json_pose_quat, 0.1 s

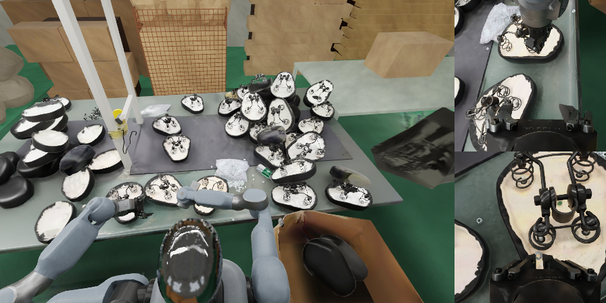R 567 78 67, 41 -9 -91, -42 -90 -10, 11. L 454 294 235, 49 -40 -77, -87 -19 -46, 76. Camera -128 -61 1224, 70 -4 -71, -3 -100 2
{"right": {"position": [0.567, 0.078, 0.067], "rotation": [0.005, -0.952, 0.221, -0.214], "gripper": 0.011}, "left": {"position": [0.454, 0.294, 0.235], "rotation": [0.019, -0.692, 0.638, -0.338], "gripper": 0.076}}

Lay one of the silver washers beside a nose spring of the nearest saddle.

{"right": {"position": [0.568, 0.078, 0.067], "rotation": [0.004, -0.952, 0.220, -0.214], "gripper": 0.025}, "left": {"rotation": [0.020, -0.691, 0.638, -0.338], "gripper": 0.075}}
